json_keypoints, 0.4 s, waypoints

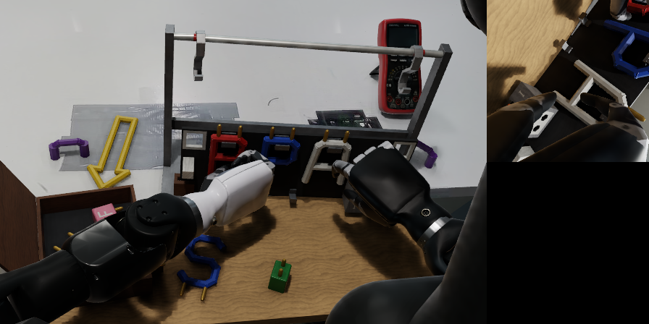R 447 -88 104, 68 25 -69, 49 55 68, 24, tips -6 89 168, -6 138 177, -16 96 119, -34 97 119, -51 98 109. L 512 53 77, 97 -10 -24, -10 -99 -1, 23, tips -14 95 169, -15 144 176, 1 103 122, 22 107 121, 38 110 118. Camera -115 202 719, 70 -17 -70, -14 -98 10
{"right": {"points": [365.8, -117.9, 186.7, 436.4, -100.2, 88.7, 457.9, -75.8, 118.6], "thumb": [-5.5, 88.8, 168.3], "index": [-5.8, 137.6, 176.7], "middle": [-16.3, 96.5, 119.1], "ring": [-33.9, 97.2, 118.7], "little": [-50.7, 97.6, 108.6]}, "left": {"points": [395.7, 65.1, 106.3, 509.3, 31.7, 77.2, 513.8, 74.7, 77.5], "thumb": [-13.7, 94.9, 169.5], "index": [-14.6, 144.3, 176.4], "middle": [1.1, 103.3, 121.7], "ring": [21.8, 106.7, 120.8], "little": [37.6, 109.6, 117.6]}}

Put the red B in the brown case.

{"right": {"points": [366.4, -118.6, 186.9, 435.9, -102.1, 87.5, 459.4, -75.3, 120.1], "thumb": [-5.6, 89.7, 168.0], "index": [-5.8, 136.5, 176.5]}, "left": {"points": [395.2, 62.6, 107.3, 508.1, 26.0, 77.2, 513.3, 74.5, 77.5], "thumb": [-13.6, 95.9, 169.2], "index": [-14.5, 143.3, 176.2]}}
